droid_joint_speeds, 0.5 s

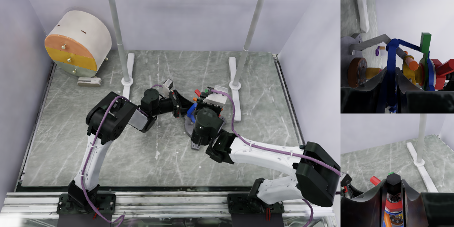R joints 57 77 42 35 73 3, 310 -127 252, 96 -28 0, -28 -96 -4, 22. L joints -33 131 61 68 40 -88, 354 -93 108, 28 -96 -1, 1 -1 100, 12. Camera -175 42 954, 51 -4 -86, -1 -100 4

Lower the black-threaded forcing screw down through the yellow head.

[0.01, -0.03, 0.01, 0.11, 0.04, -0.08, 0.58, 0.00, 0.00, 0.01, -0.01, 0.00, 0.00, 1.00]
